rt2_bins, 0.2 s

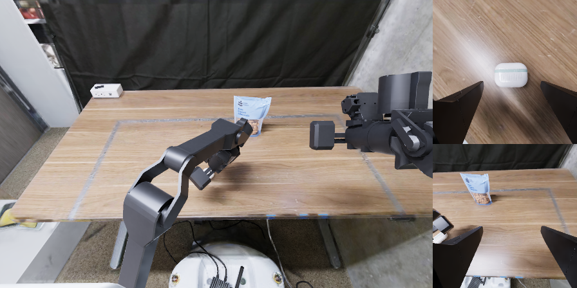R 355 -244 271, 76 1 -65, 1 -100 -1, 85. L 403 78 53, 26 32 -91, 74 -67 -3, 81. Camera -15 51 631, 69 0 -73, -1 -100 -1

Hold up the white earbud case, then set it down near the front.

0 128 128 128 128 128 128 2 131 130 118 129 127 130 22
